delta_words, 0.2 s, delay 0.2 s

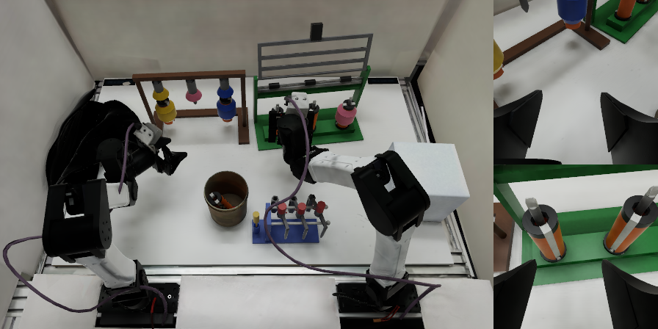R 110 834 646, 1 31 95, 100 0 -1, 73. L -220 828 569, 67 13 73, 73 0 -68, 68. Camera 954, -1 85 52, 100 2 0

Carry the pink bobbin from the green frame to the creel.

R right 59 down 19 near 19 tipnear 6 ccw 1 tipright 3 open 8 L right 0
